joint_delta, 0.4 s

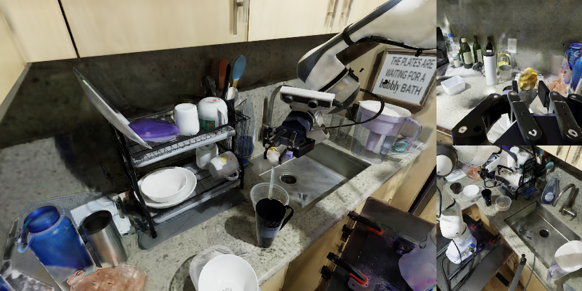R joints -34 -7 23 -143 73 85 40, 400 186 513, -8 98 -17, 100 8 -1, 35. Camera 214 589 803, 58 -63 -52, -75 -67 -2

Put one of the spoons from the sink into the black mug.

R502600502496486554417465
